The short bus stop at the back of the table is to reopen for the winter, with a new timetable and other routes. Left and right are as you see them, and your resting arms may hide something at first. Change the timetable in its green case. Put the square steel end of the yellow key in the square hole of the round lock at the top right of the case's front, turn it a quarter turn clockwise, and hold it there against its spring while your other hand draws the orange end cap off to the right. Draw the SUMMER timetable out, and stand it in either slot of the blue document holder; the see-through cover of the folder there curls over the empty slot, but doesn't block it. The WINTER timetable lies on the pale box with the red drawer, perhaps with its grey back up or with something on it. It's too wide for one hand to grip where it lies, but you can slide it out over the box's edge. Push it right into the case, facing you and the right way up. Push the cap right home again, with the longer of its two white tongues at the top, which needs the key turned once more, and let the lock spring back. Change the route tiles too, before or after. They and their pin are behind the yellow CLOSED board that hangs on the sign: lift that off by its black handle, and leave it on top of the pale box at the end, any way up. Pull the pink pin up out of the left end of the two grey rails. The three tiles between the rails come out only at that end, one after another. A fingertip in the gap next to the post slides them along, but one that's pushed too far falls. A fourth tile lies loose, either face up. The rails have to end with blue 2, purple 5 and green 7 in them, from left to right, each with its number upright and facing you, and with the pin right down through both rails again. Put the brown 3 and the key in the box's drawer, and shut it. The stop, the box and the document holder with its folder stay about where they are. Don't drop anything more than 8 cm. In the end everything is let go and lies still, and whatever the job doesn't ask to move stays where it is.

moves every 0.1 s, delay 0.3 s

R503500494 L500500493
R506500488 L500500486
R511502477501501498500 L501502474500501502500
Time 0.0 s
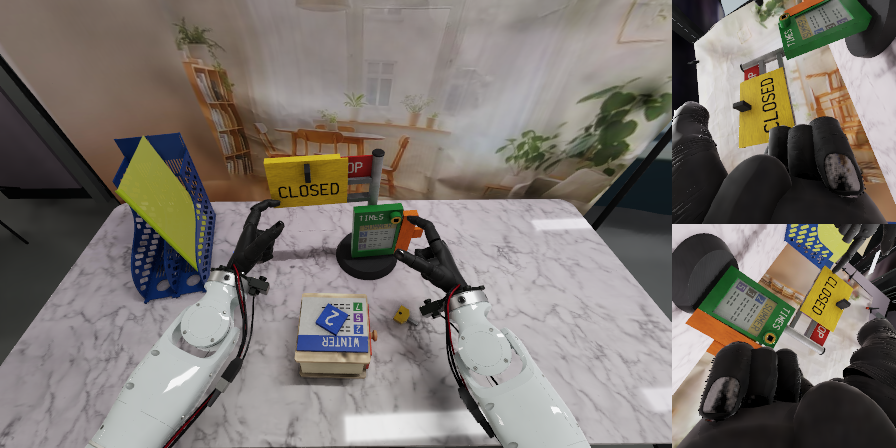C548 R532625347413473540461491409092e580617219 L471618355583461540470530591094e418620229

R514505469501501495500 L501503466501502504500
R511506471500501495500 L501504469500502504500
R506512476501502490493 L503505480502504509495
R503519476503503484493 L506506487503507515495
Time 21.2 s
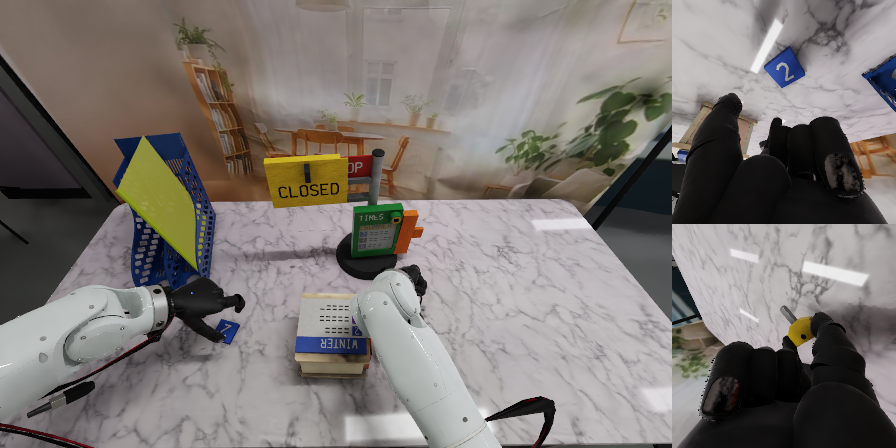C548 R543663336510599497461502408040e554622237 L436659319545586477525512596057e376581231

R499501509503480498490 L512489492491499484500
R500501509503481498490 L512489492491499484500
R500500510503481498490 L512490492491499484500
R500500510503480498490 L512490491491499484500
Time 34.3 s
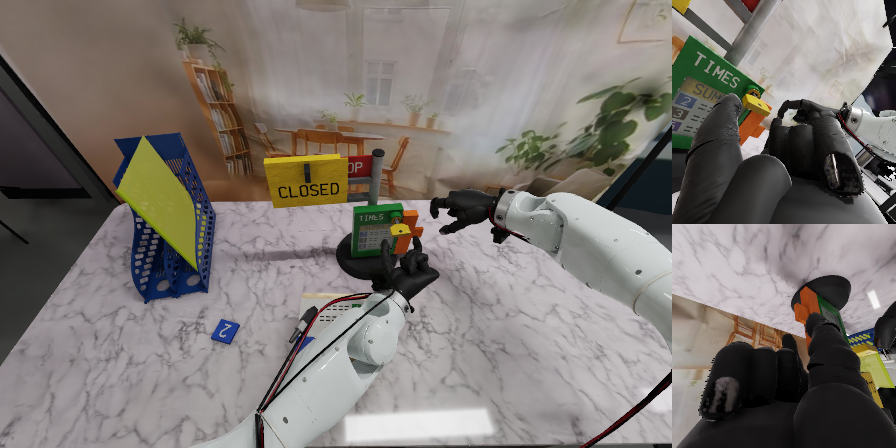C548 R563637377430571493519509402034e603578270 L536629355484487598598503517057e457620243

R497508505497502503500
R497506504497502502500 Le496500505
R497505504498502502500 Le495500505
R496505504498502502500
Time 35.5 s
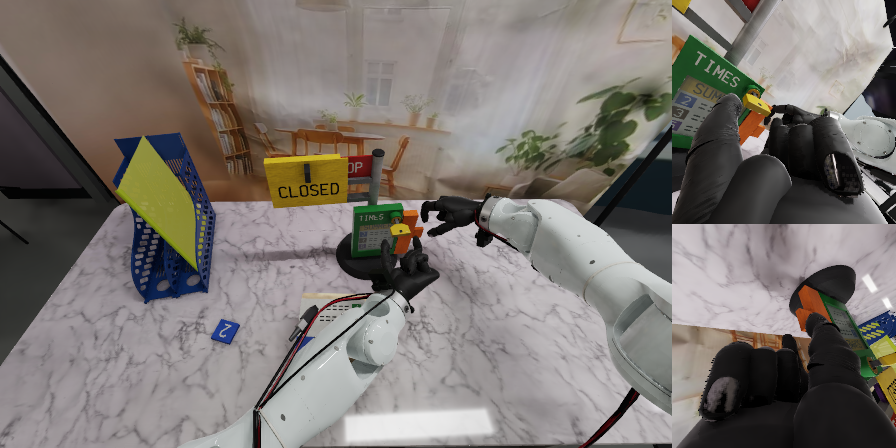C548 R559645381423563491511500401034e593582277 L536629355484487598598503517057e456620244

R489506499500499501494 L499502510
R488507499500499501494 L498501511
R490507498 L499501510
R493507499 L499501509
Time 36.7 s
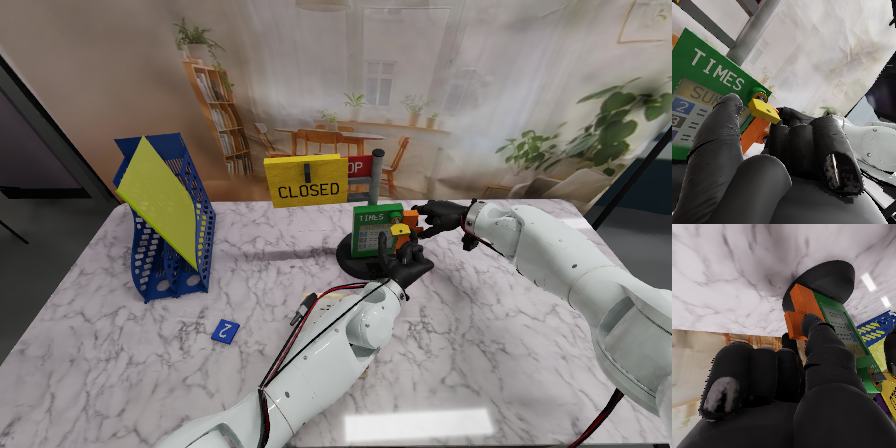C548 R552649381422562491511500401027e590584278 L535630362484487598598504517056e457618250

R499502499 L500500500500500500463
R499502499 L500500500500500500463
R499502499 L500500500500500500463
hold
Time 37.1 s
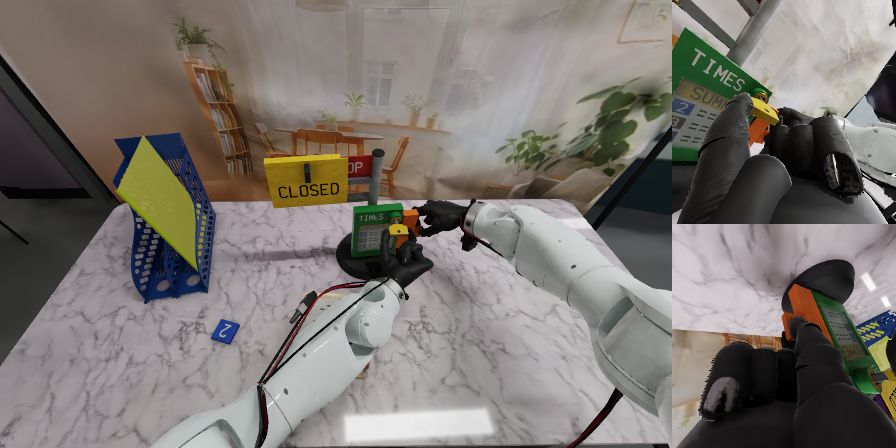C548 R551649381422562491511500401007e590585278 L534630363484487598599504517041e456617251

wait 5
L500498500500500502490
L500497500500500504490
L501496500499500509490
L501496501499500514490
L501496501499500516490
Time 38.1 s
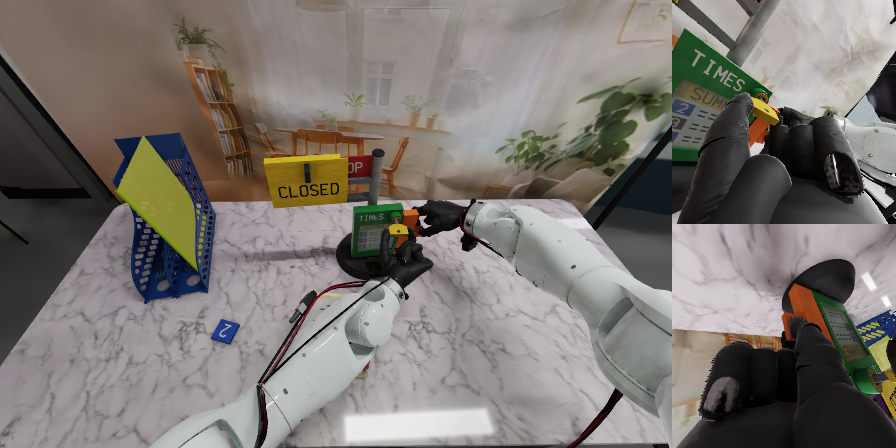C548 R551649381422562491511501401007e590585278 L534630363484487598598505517041e456617251

L502496500499500517490
L502497500499501518490
L502497500499501518490
L502497501499500518490
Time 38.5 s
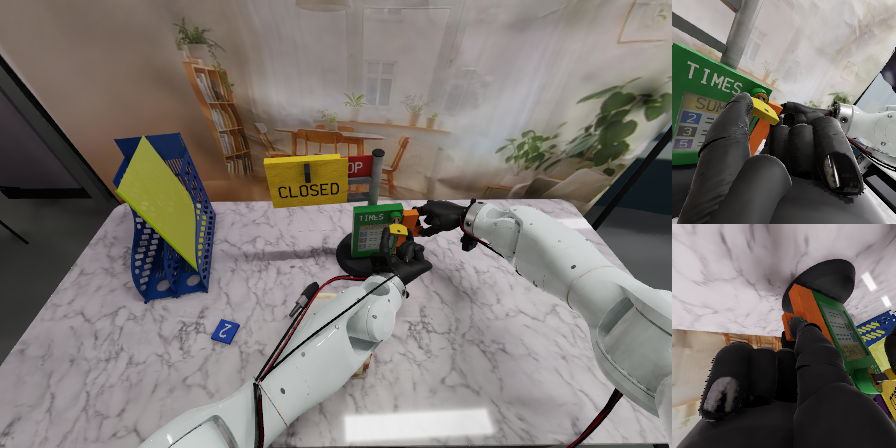C548 R551649381422562491511501401007e590585278 L535630363486487598595525517041e454617253

L502497501499500518490
L502497501499501519490
L502498500499501519490
L503498500499501518490
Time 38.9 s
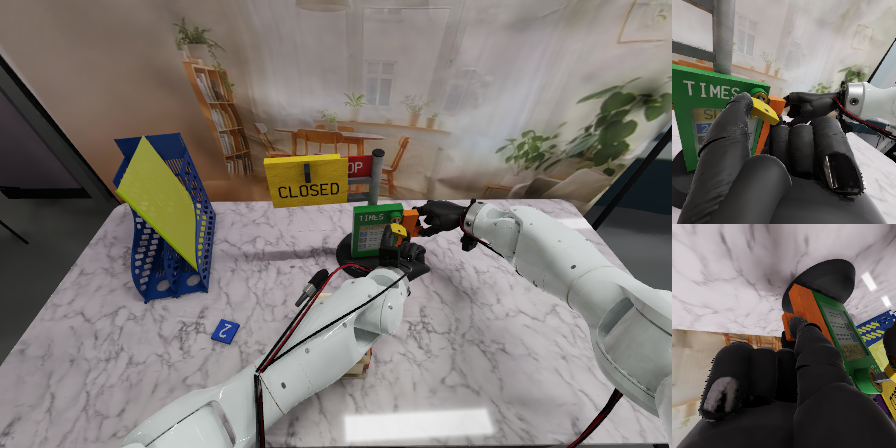C548 R551649381422562492511501401007e590585278 L535630363490487599586549515041e452615258

L503498500499501518490
L503498501499501519490
L503499500499500519490e510487515
L503499500499500518490e512487513
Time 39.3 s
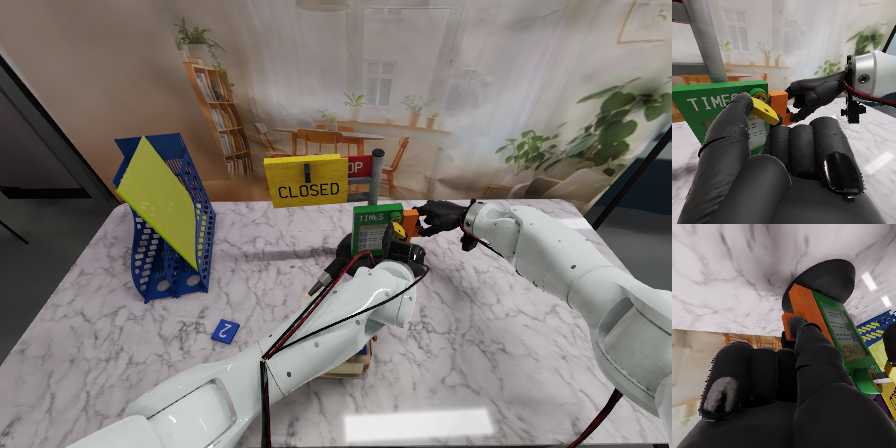C548 R551649381422562492511501401007e590585278 L535630363494488599570571513041e452611265

L503499500499500518490
L503499500499501518490
L503500500498501518490
L503500500498501519490
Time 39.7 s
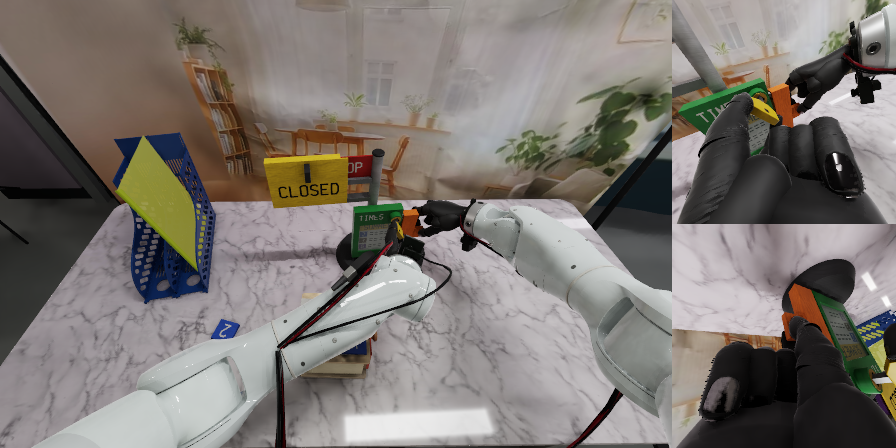C548 R551649381422562492511501401007e590585278 L535631363496489599551585511041e454606271

L503500500498501519490
L502500500499501519490
L502500500499500519490
L502500500499500518490
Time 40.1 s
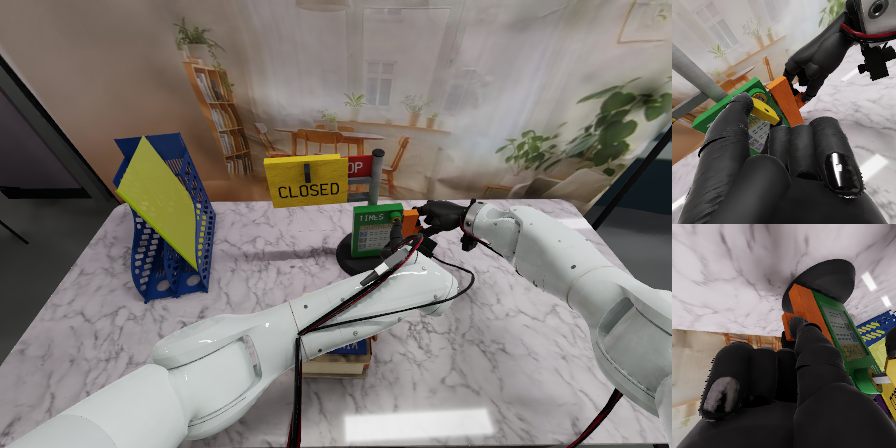C548 R551649381422562492511501401007e590585278 L535631363499493600525597507041e460598277

L502500500499500516490
L501500500499500511490
L501500500499500507490
L501500499500500503490
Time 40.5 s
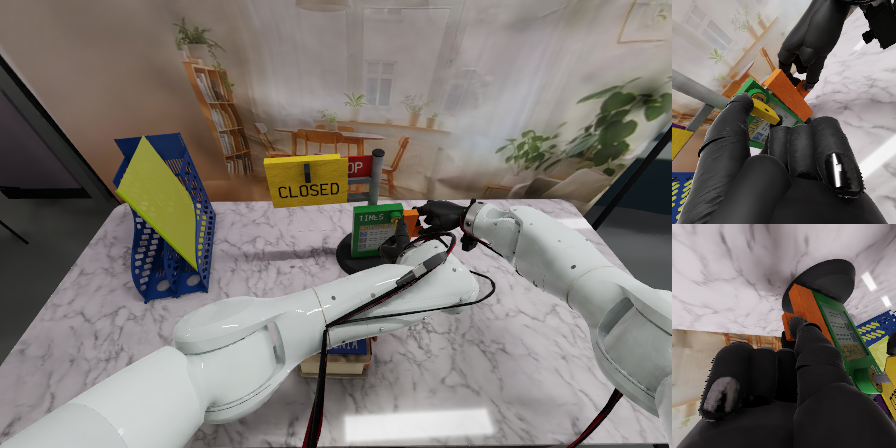C548 R551649381422562492511501401007e590585278 L536631363501495600500600505041e467592279

hold
hold
hold
hold
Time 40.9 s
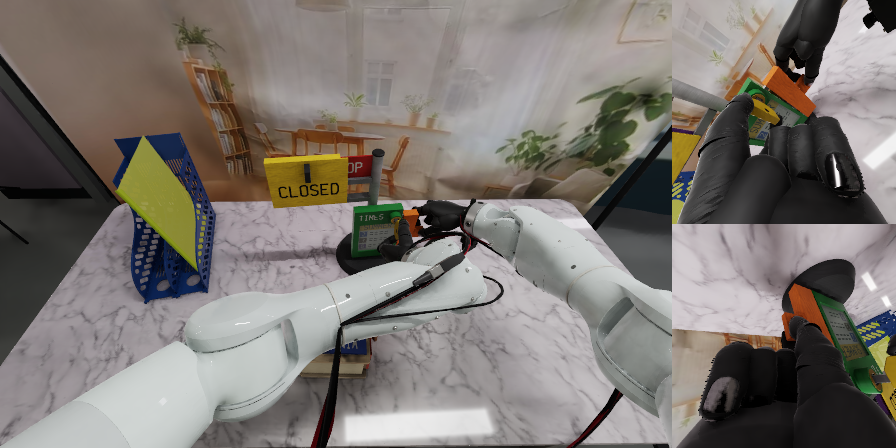C548 R551649381422562492511501401007e590585278 L536631363501496600491600504041e471589279

R503500499
R506499500500500498497
R510499500
R514499501500500497497
R520499502
R524499503
R519498504
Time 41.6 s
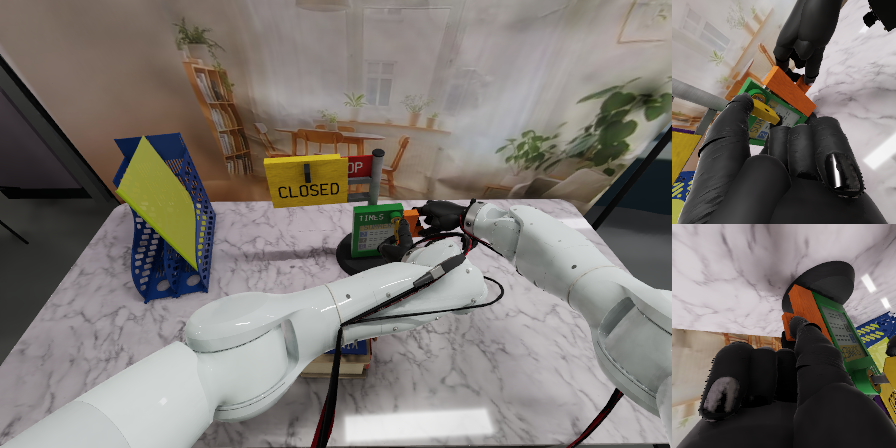C548 R552649381423563491512500401007e590584278 L536631363501496600491600504041e471589279

R513497504
R510496503
R512496504
R511496504
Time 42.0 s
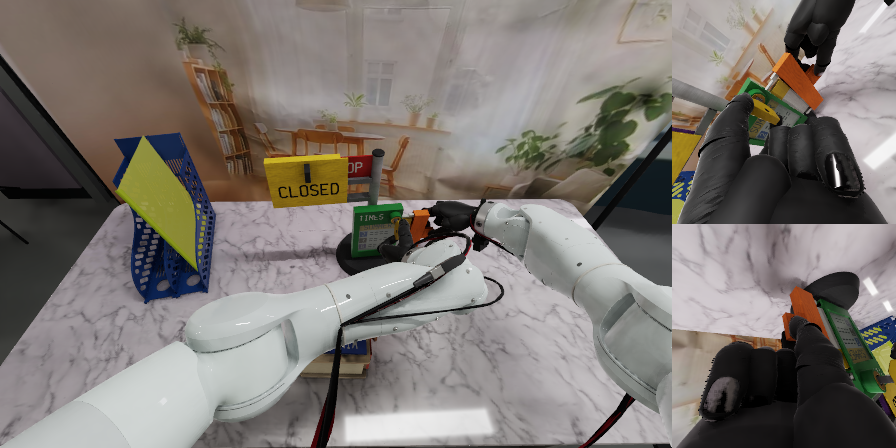C548 R558650381424564491512499401007e590584279 L536631363501496600491600504041e471589279

R507495504
R507495504
R508495504
R508495504
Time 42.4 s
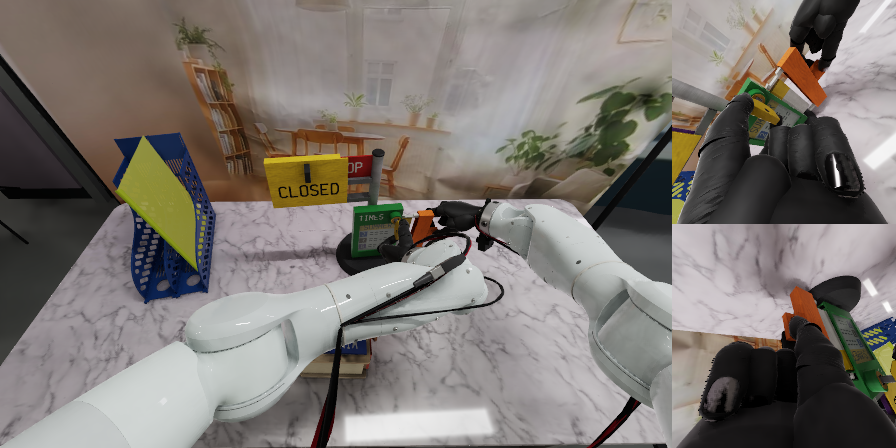C548 R562650381424565490512499401007e589583280 L536631363501496600491600504041e471589279

R506495503
R503495503
R502495503
R502495503
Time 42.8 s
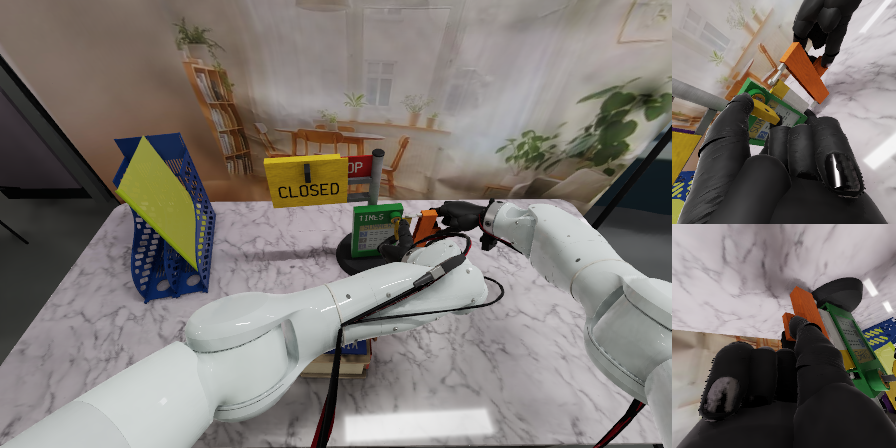C548 R564650382424565490512499401007e588583281 L536631363501496600491600504041e471589279

R502495503
R502495503
R501496502
R500497501
hold
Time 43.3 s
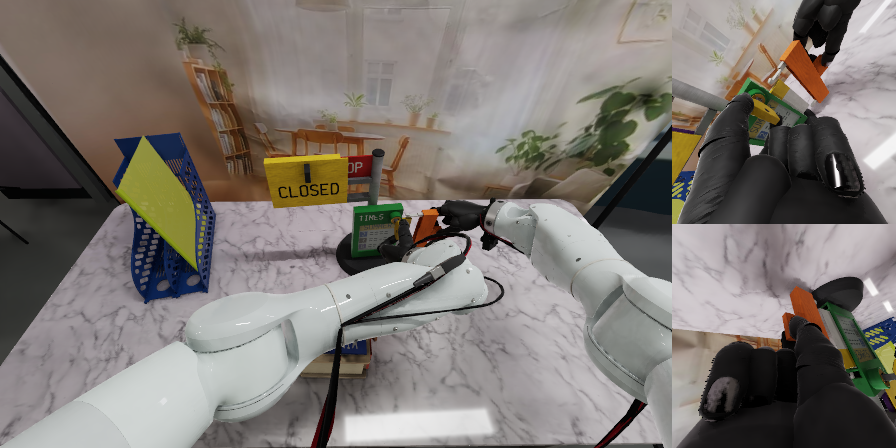C548 R564650382424565491512499401007e588583281 L536631363501496600491600504041e471589279

hold
hold
hold
hold
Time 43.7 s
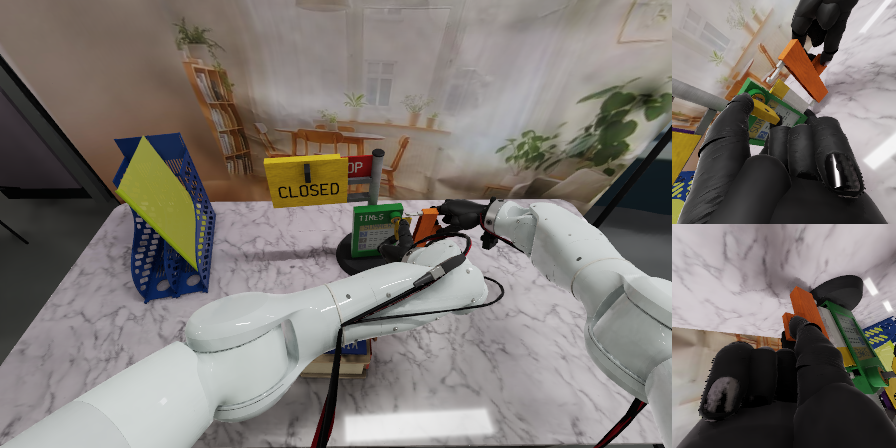C548 R564649382424564491512500401007e588583281 L536631363501496600491600504041e471590279

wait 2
R501500502500502500497 L500500501500500498490
R501500503500505500497 L500500500500500496490
R501501505500509499497 L500499500501500491490
R501502505500513498497 L500499501501500486490
R499501507500515498497 L500499501501500483490
R498501507499516498497 L500498500501500482490
R497503511499517499497 L500498500502500481490
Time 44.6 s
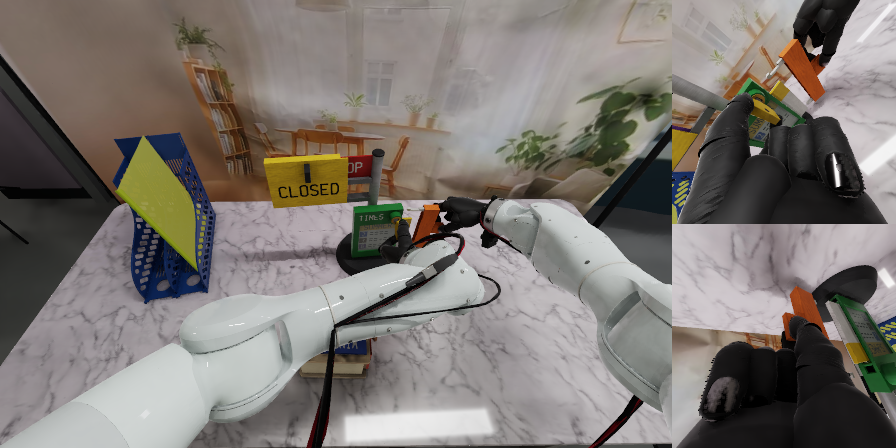C548 R565648384424565498503500400007e591583279 L536631363501495600497600505041e469591279

R497504513500518500497 L500498500502500481490
R497506515500518500497 L499499500502500481490
R495506517500517500497 L499499500501500481490
R496506516500515501497 L499498500501500481490
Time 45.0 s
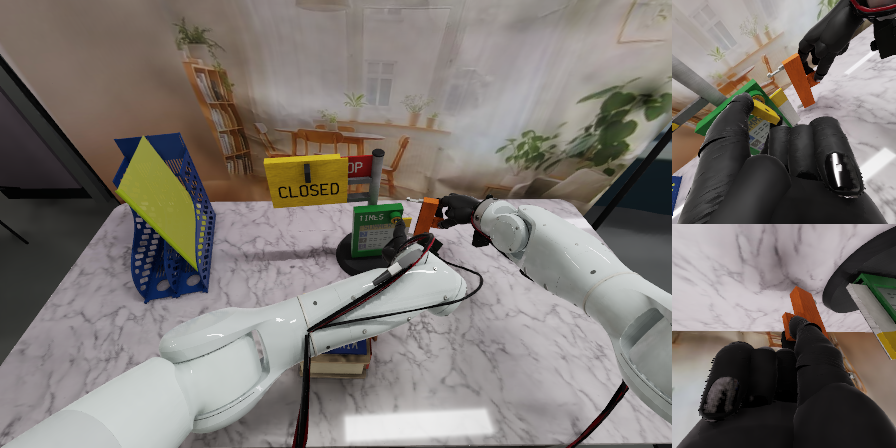C548 R567649390429568519475500403007e595585274 L536631363499492600524597508041e461598277

R498506514500514501497 L499498500502500481490
R500509509500509500497 L499499499502500481490
R498511505500504500497 L499499499501500481490
R500512502 L499499500501500482490
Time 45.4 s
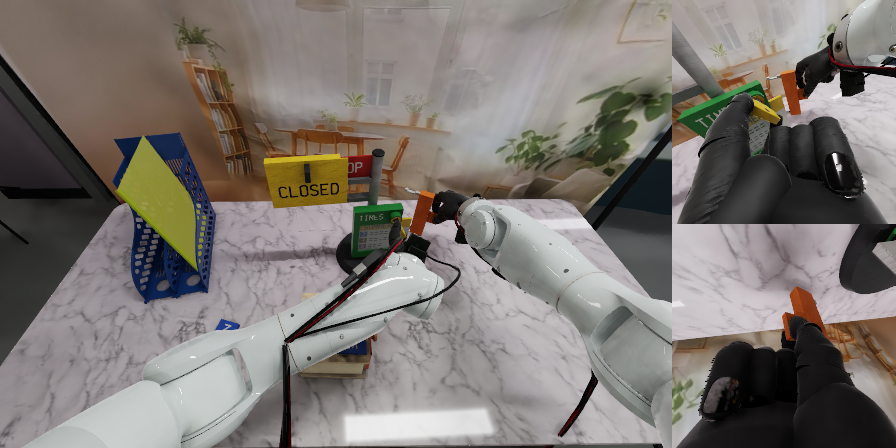C548 R566651396435568535452500412007e589587277 L537630363497489599549587511041e456605272

R501511500 L499499500501500484490
R500509499 L499499500501500488490
R500510499 L499499500501500487490
R499510499 L498499500502500485490
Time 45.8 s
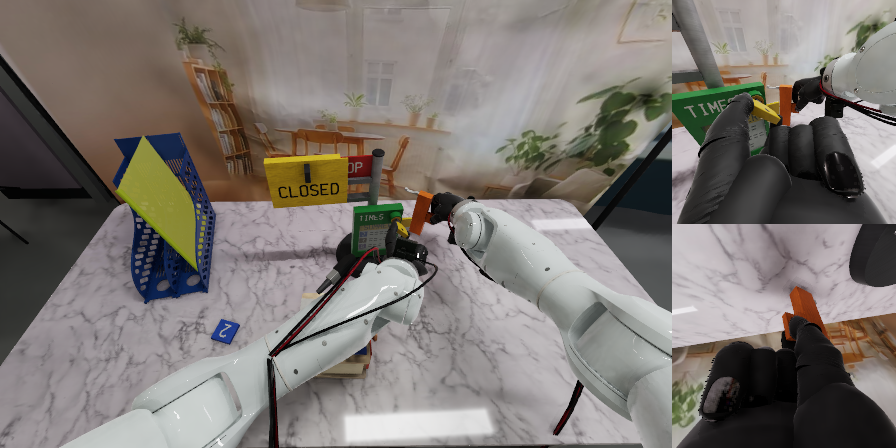C548 R566654398438567539447500415007e585589279 L536630363494488599569571513041e453610265

R499508499 L498499500501500489490
R499505499 L498500500501499488490
R499503499 L498499500501499484490
R499502499 L498500500502500481490
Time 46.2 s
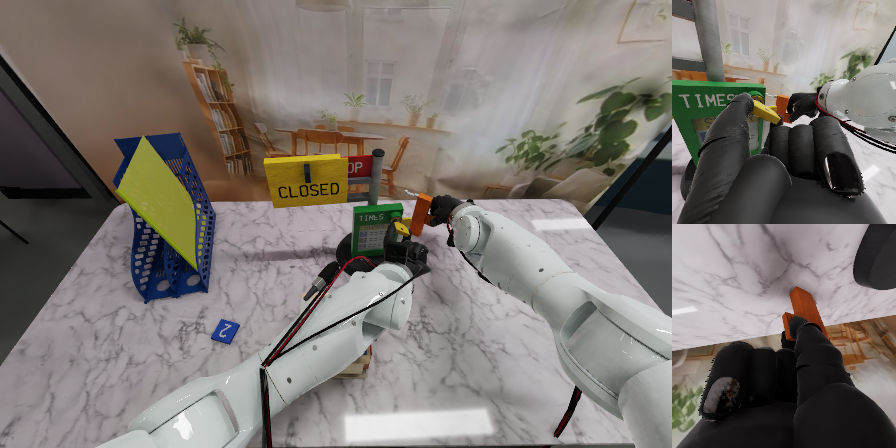C548 R566657399438567540446500416007e583590279 L536629363492486599581557514041e453614260

R499502499 L498500501502500481490
R499502499 L498501501501499482490
L498501501501499482490
L498502501501500483490
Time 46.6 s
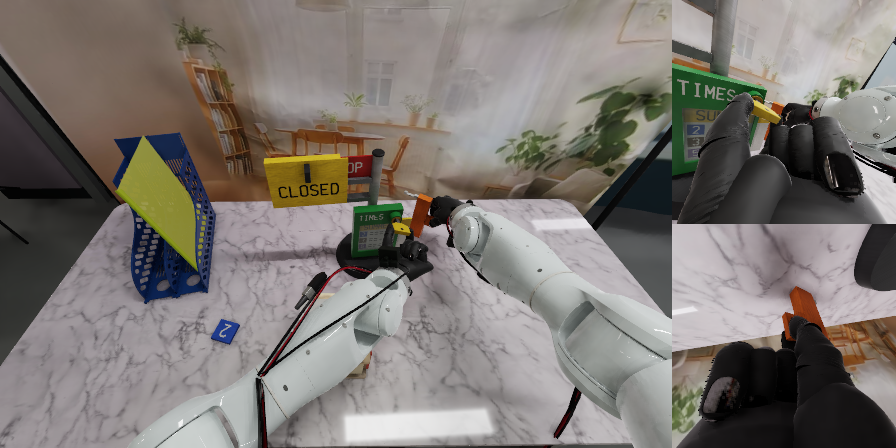C548 R566657399438567540447500415007e583590279 L536629363489486598592537516041e454616255

L498502501501500484490
L498502501501500489490
L499503501500500493490
L499502501
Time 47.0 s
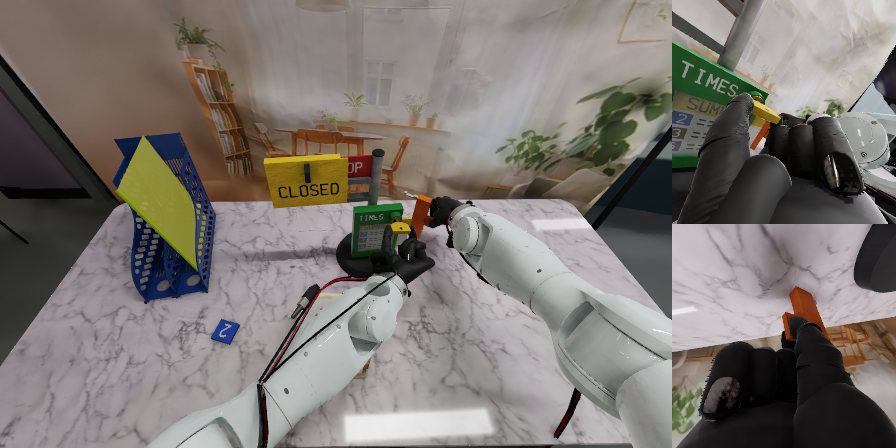C548 R566658398438568539447500415007e582590279 L535628363485486598598512517041e456617251

L499502501
L499502501
L499502501
L499502501
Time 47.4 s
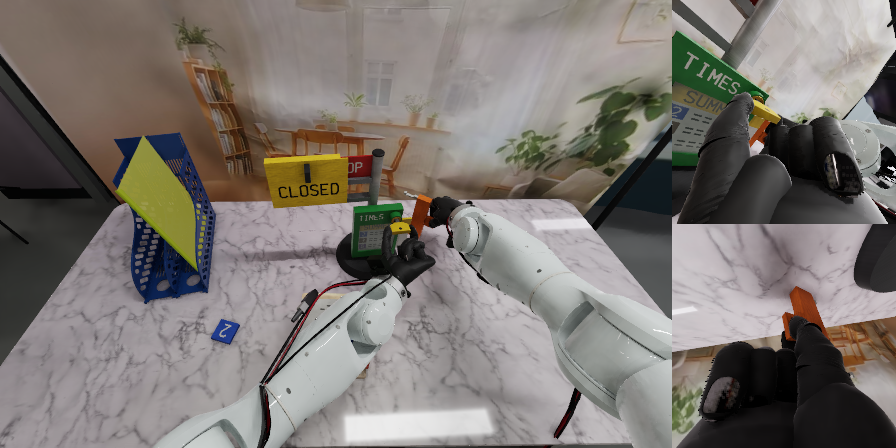C548 R566658398438568539447500415007e582590279 L535628363484486598598503517041e458617251

L499502501
L499502501
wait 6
R500500500500501500514 L499503501
L499504501
L499506501
R500499501500500500494 L499506501
L499506501499500501518
L499504501499500501518
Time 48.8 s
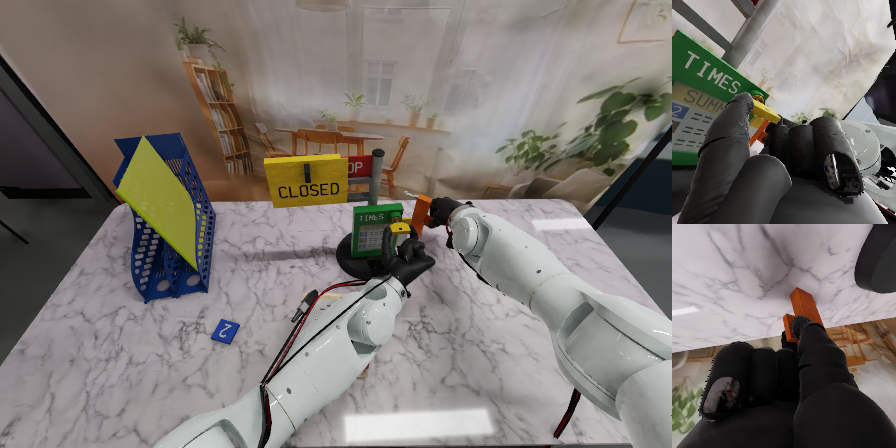C548 R566658398438568540446500416013e582590279 L535629363484486598599503517041e458617251

R501499501500500500508 L498504501499500501516
R501499501500500500508 L498502501
L498501501
L498501501
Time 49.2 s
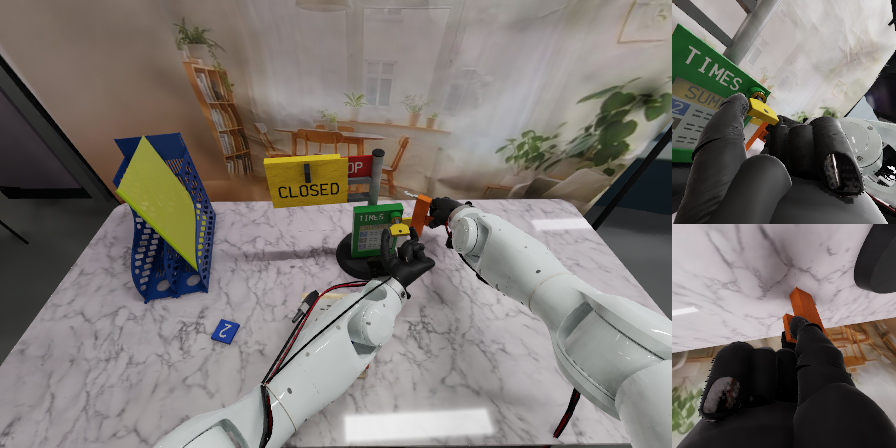C548 R566658398438568540446500416009e582590279 L536630363484487598599503517050e458617251

hold
hold
R500500499500500500507
R500499499500500500507
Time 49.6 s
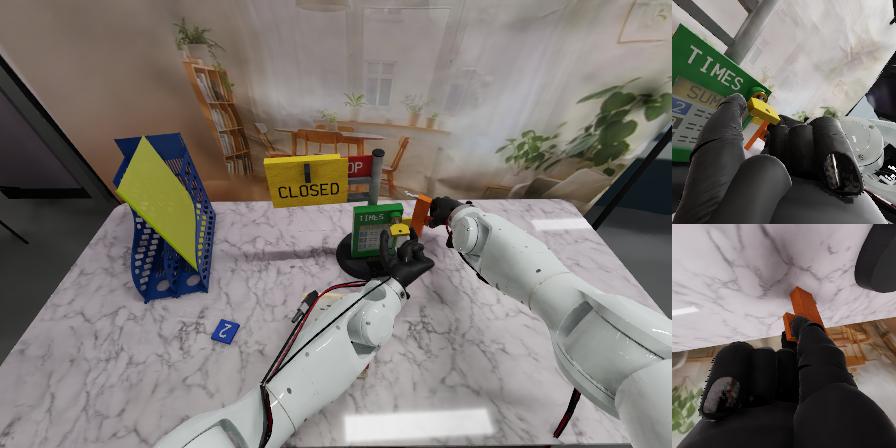C548 R566658398438568540446500416011e582590279 L535630363484487598599504517051e458617251

R500499499500500500510
R502500498500500500508 Le496499505
R501501498 Le496499505
L501498500
hold
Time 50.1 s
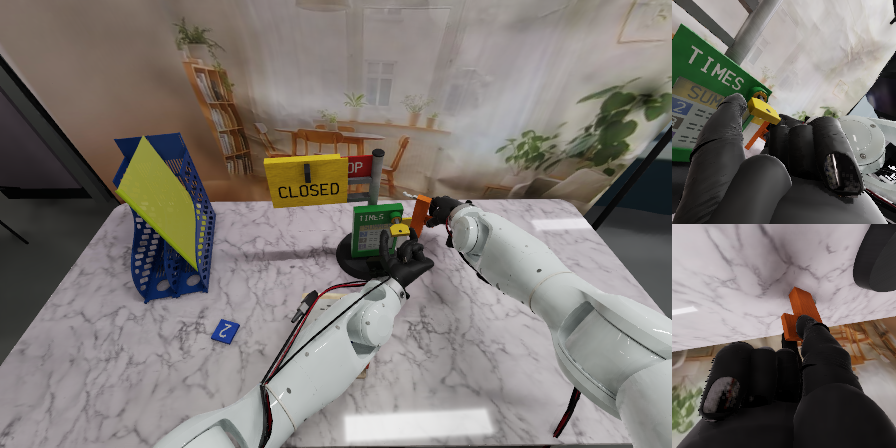C548 R566657398438568539447500415021e583590279 L535631363484488598598504517051e457617251

hold
hold
hold
hold
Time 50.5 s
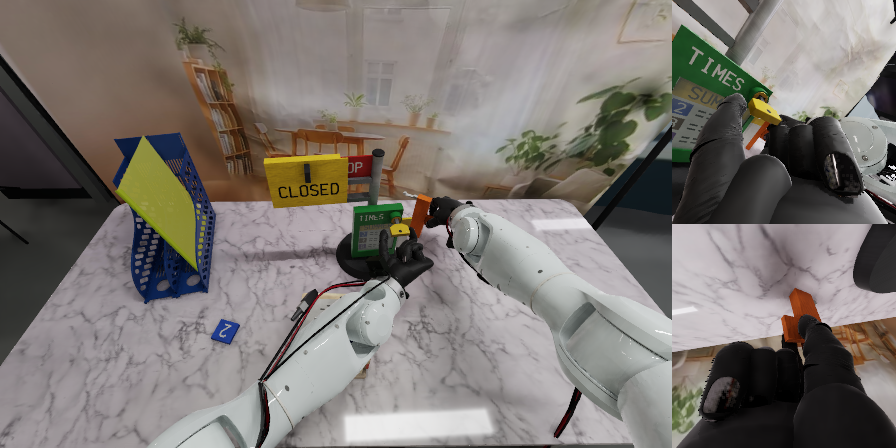C548 R566658398438568539447500415023e583590279 L535630363484487598598504517051e457617252

hold
hold
R505495498 L501500493
R509490495 L501499486
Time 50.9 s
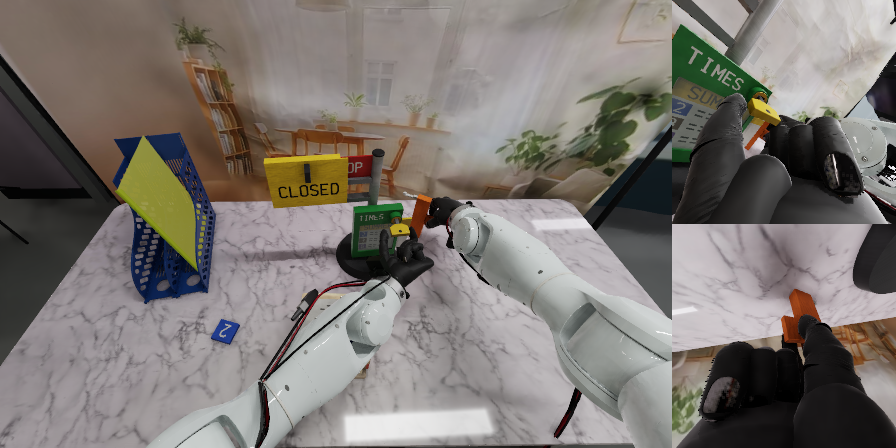C548 R566658398438568539447500415023e584590279 L535630363484487598598504517051e456617252

R512484490 L502498475501501500500
R512481486500498499500 L502497468502501501500
R503479479499491497500 L501492473506503504500
R494478474499487496500 L500487480510505506500
R491486482500490497500 L498491491507503504500
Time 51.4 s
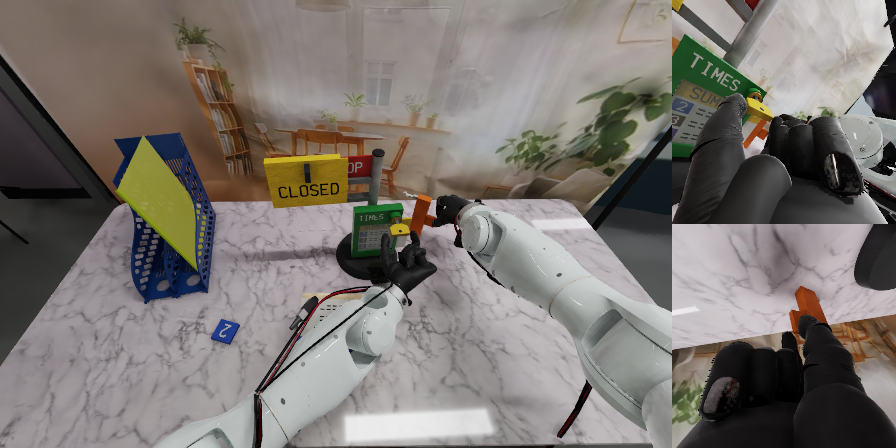C548 R570653395438568539447500415023e590589275 L535628357484486598598504517051e454619248

R488488482500489497500 L499491493508504505496
R485486476499485496500 L500486492512505507500
R490487481499488497500 L499488494510504506500
R484488486499486499500 L499487493511505506500
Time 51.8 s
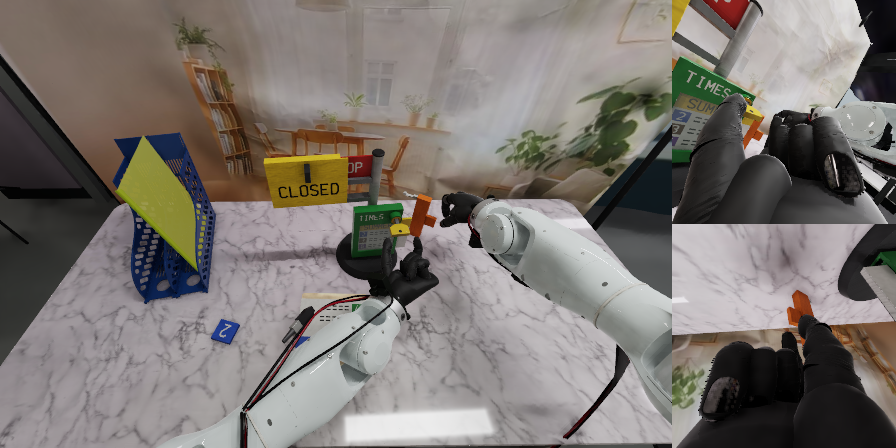C548 R570645387436571531458502409023e600584269 L535624351490475596599509513051e449620245

R476485487500482501500 L500482491514506508500
R473485493500481504500 L498480491516507510495
R472489499499482506500 L498479490516507510495
R473493504499484507500 L498480491516507509500e482496508
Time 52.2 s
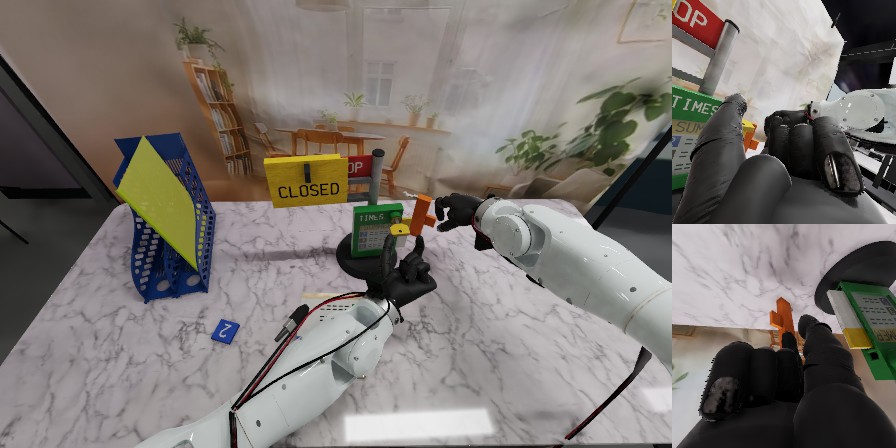C548 R564640380433573517478502403023e605581266 L535619348499459591598517509051e443620247

R475494506499485508500 L499480490516507509500e483495508
R483496505499490505500 L497480492516506509500
R491497505500494503500 L497480492517506509500
R496499502500497501500 L498483491516507509495
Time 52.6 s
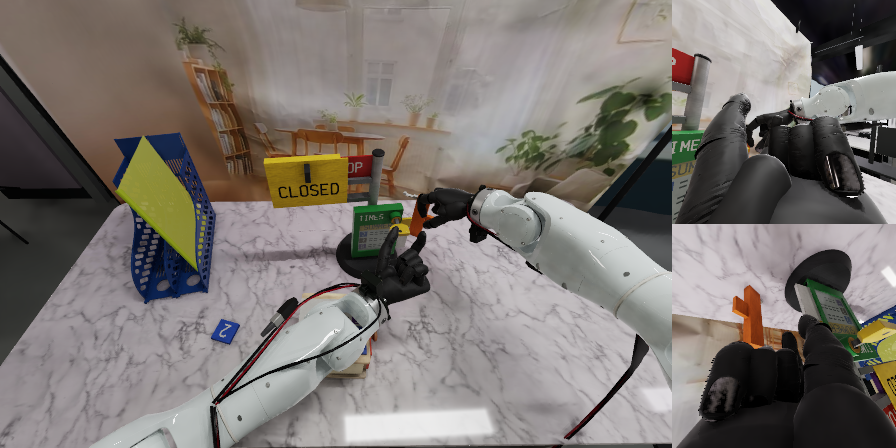C548 R552636379425566497504500400023e602580270 L535611343515441579596529504046e435618251

R498500502 L498485491516507510495
L497487492516507510500
L497488493516507509500
L497491493516507509500
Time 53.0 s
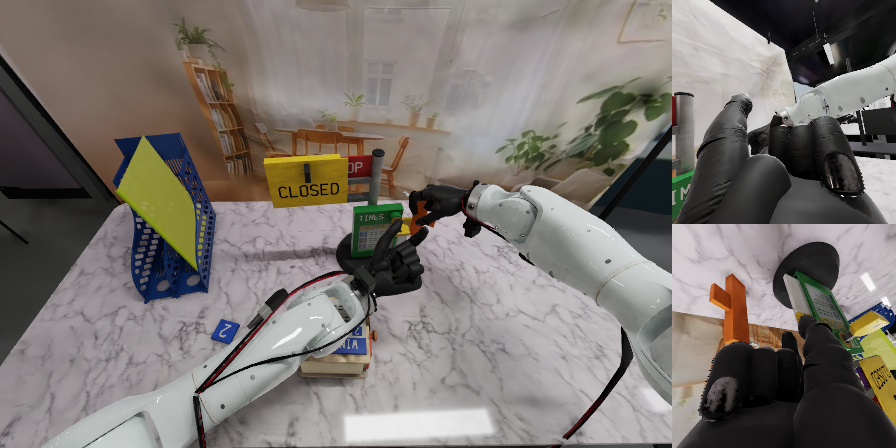C548 R548635380423563491511500401023e598581274 L534604340528429564592539504043e429616255

L496493493517507509500
L496496494516507509500
L496498495516506510500
L496500495516506510495
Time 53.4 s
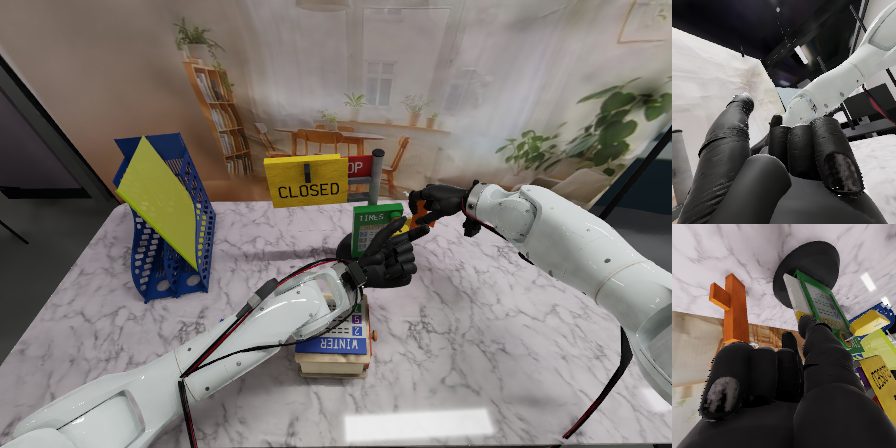C548 R548635380423563491512500401023e598581274 L533599336545420540586551505041e422611261

L495501495516507509495
L495503496516507509500
L495505497516507509500e496490510
L495507497516507509500e498490509
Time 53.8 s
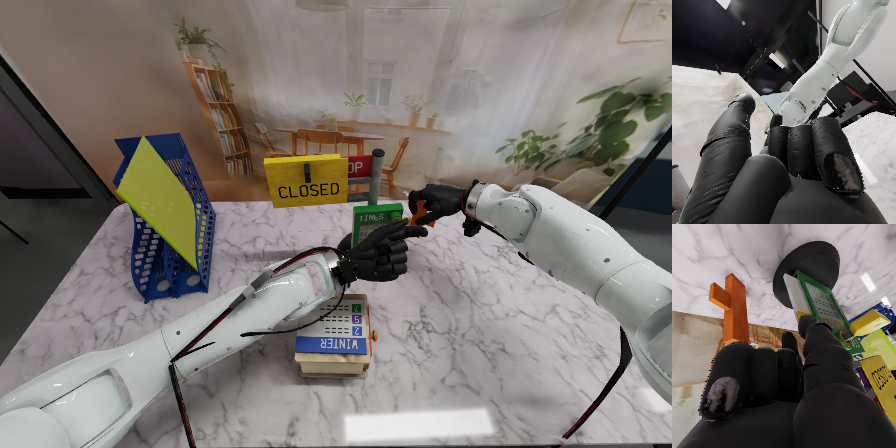C548 R548635380423563491512500401023e598581274 L532597333558420517579560510037e418606266

L494508498515506508500
L494510498516506508500
L494513497516507509500
L494514498516507509495
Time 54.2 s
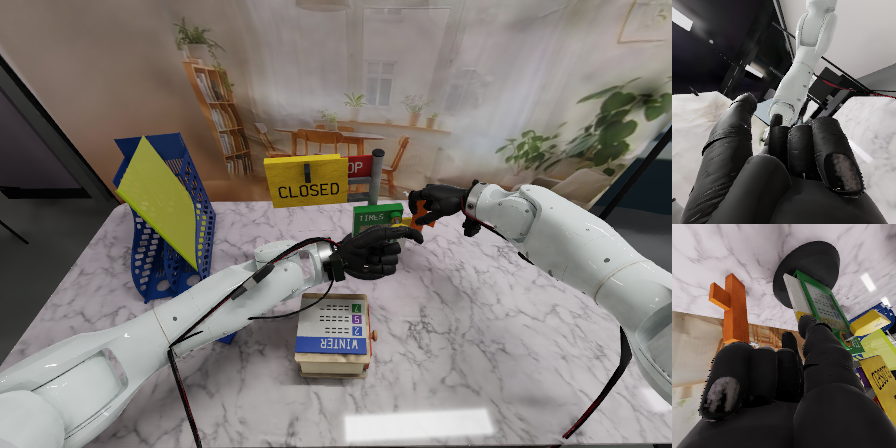C548 R548635380423563491512500401023e598581274 L531599330567426495574566516036e416602270

L494515499516507509495
L494517499516507508500
L495517498516507508500
L495517497516507508500
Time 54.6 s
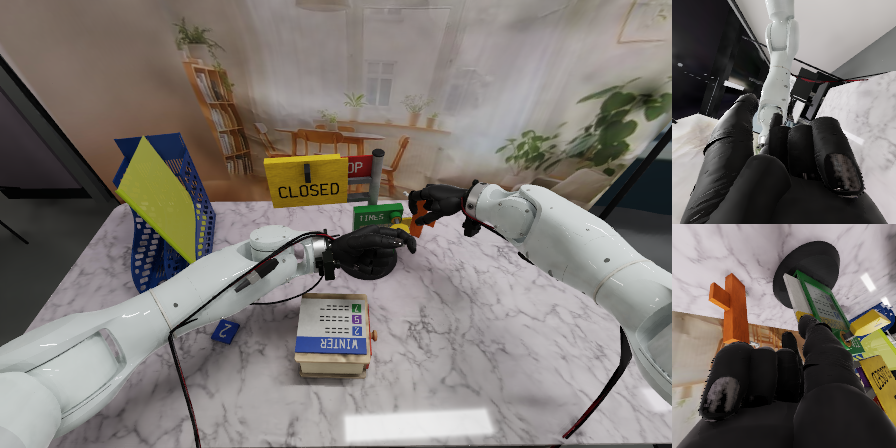C548 R548635380423563491512500401023e598581274 L528605328574440470567570525032e416596275

L495516497516507508500
L495517498516507508500
L495517498516507509500
L495516497516507509500
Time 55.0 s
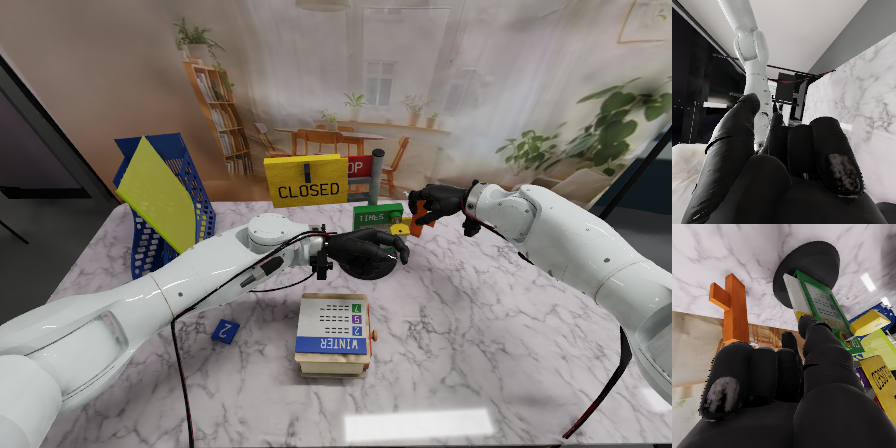C548 R548635380423563491512500401023e598581274 L526612327576458450562570535031e416592279

L495515497516507508500
L494516497516507508500
L494517497515507508500
L494516496515508508500
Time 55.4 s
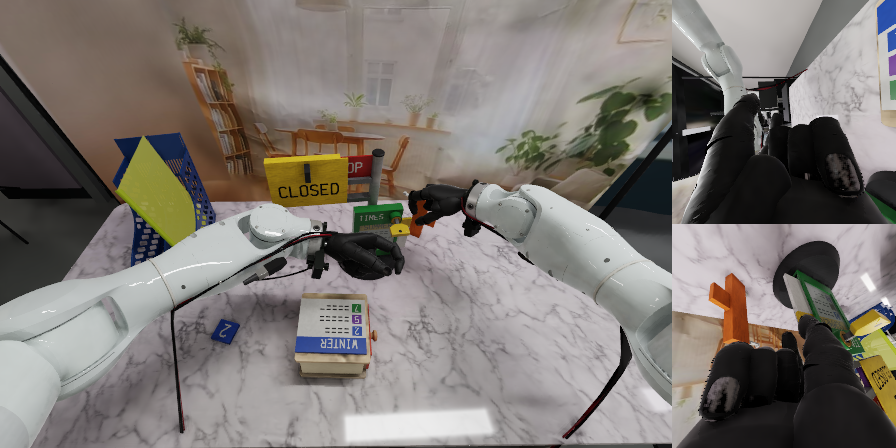C548 R548635380423563491512500401023e598581274 L524619325574481435557569545031e417588282

L495515495516508508500
L496514494516507508500
L495514492516507508500e495496500
L494514491516508508500e494496499
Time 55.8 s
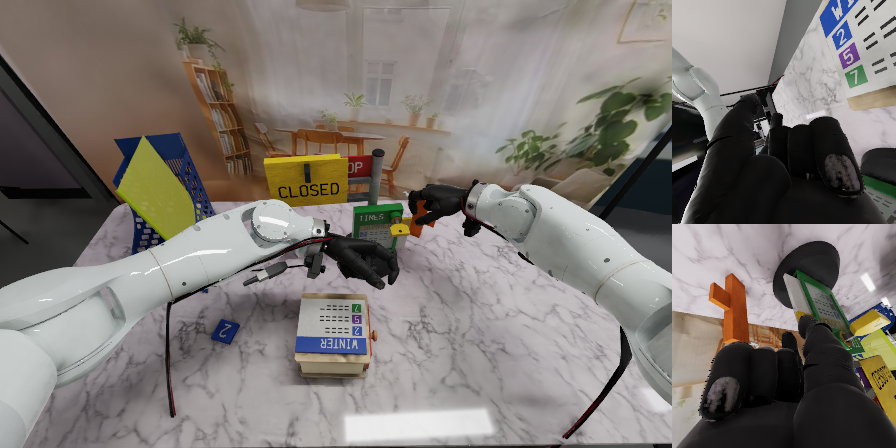C548 R548635380423563491512500401023e598581274 L521625323568502426555565552031e417585284

L495512490516508507500
L495512489516508507500
L495512488515508508500
L495511488514507508500
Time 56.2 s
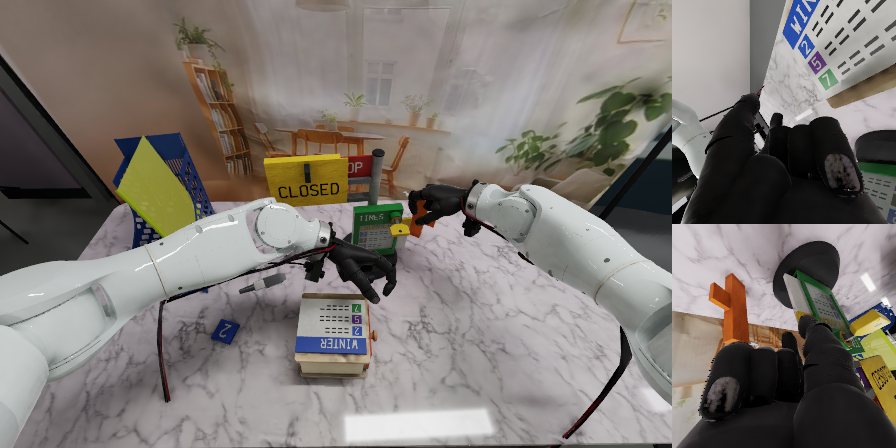C548 R548635380423563491512500401023e598581274 L519632320556531423553558562031e415582284

L496509489513506506500
L497507491510505505500
L498506493507504504500
L498504495507503503500
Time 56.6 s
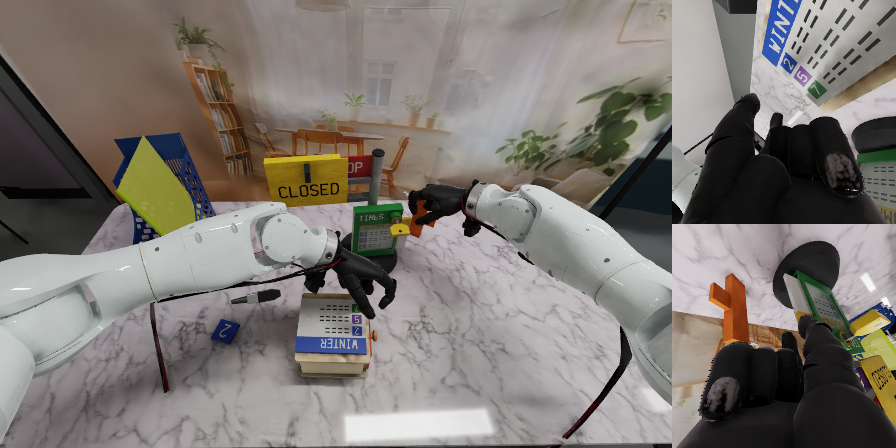C548 R548635380423563491512500401023e598581274 L517637315543552426555550567031e412579285

L498505495507503503500
L498505495506503503500
L499503497504502502500
L499502498503501502500
